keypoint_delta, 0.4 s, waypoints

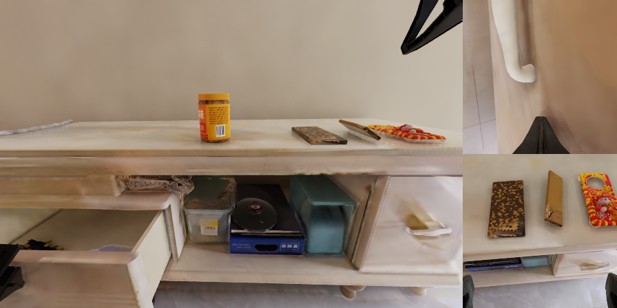R 271 -62 234, 9 59 80, 99 0 -10, 97. L -400 317 213, -21 83 52, 2 -53 85, 0. Camera 105, -1 32 95, 100 2 0

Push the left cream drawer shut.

R500500500495500501504500500 L498502566495472529495477533
